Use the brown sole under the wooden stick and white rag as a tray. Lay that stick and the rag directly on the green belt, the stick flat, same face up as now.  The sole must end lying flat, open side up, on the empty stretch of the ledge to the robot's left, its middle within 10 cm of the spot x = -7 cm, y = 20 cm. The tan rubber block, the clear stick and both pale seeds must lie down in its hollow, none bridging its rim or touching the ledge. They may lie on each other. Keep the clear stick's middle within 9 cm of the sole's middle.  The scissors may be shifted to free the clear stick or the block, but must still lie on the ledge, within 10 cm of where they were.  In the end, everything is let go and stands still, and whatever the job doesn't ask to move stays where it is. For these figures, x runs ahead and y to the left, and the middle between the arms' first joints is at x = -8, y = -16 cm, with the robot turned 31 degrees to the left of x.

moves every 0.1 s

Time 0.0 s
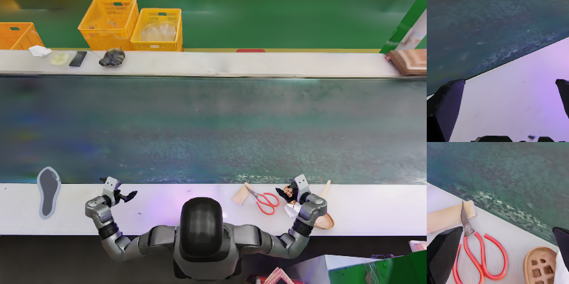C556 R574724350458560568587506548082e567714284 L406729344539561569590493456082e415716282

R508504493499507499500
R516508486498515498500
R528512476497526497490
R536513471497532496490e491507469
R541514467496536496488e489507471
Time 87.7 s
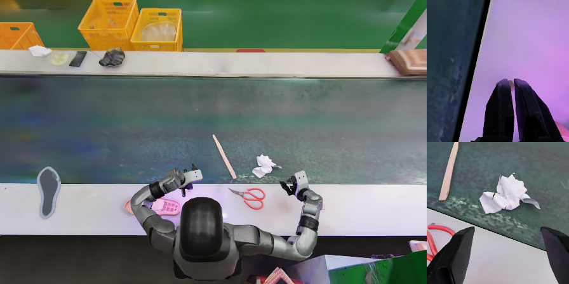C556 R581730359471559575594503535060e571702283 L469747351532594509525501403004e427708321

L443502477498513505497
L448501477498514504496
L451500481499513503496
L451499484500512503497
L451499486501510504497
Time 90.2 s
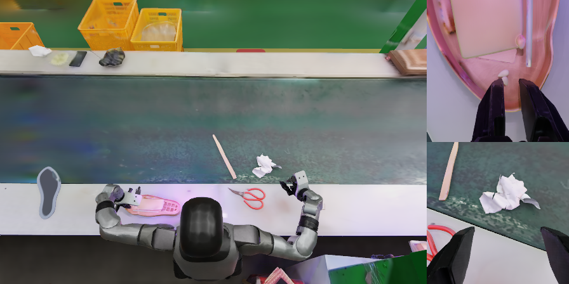C556 R581730359471559575594503535060e571702283 L402757333513599499484501401014e411695296

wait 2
L499486500
L500473500500499500500
L502464508500489496505
L505463517501480493505
L505469524502470490512
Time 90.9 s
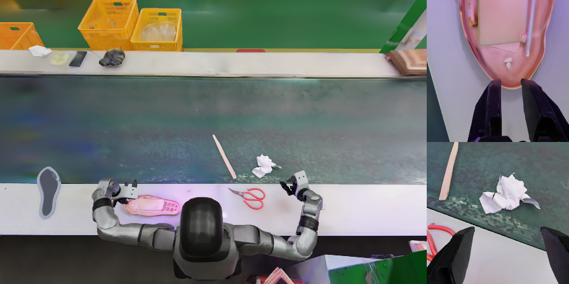C556 R581730359471559575594503535060e571702283 L402745336515599500499501400020e411691296

L502475525502463490509
L502480527503461489513
L502482527503461489509
L502483526504462490512
L501484525505463491508
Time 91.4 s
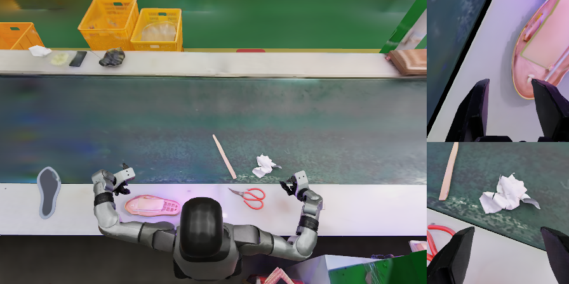C556 R581730359471559575594503535060e571702283 L402736346524596515553500415039e412690299

L502487520505471493508
L502489517504478495500
L503493510503488497500
L502496507502495498500
L503498504
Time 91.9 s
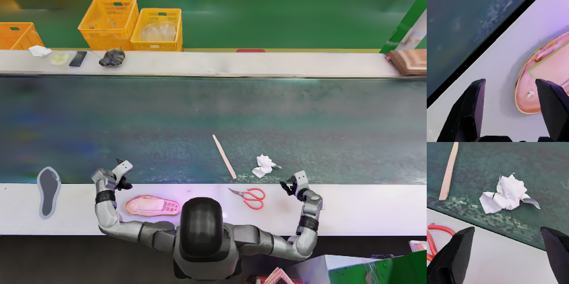C556 R581730359471559575594503535060e571702283 L403733351524594524572500431045e412690299

L502498503
L501498502
L501498502
L501498502
L501499502
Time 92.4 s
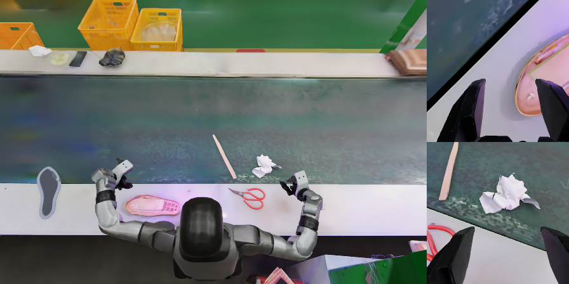C556 R581730359471559575594503535060e571702283 L403733351524594525572500431045e412690300

hold
hold
hold
hold
hold
